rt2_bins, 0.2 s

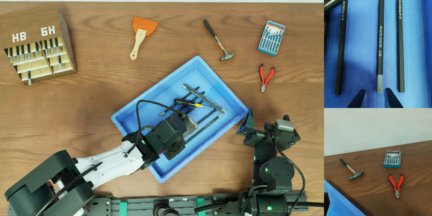R 236 -293 177, 97 -20 -13, -21 -97 -10, 99. L 215 -55 46, 34 -46 -82, -81 -58 0, 18. Camera 30 30 885, 32 -4 -95, -3 -100 3

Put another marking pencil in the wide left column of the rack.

0 128 128 128 128 128 128 0 127 128 125 128 128 128 212
